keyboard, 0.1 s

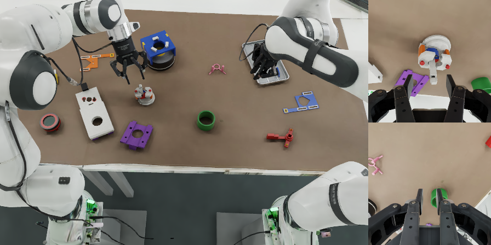R 264 812 593, -21 98 -3, 31 4 -95, 24. L -170 921 640, 24 84 -48, 93 -6 36, 56. Camera 1031, 2 90 44, 100 -2 0

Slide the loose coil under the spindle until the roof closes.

R> d13 r3 s2 l1 L> d1 f2 e2 j1 x1
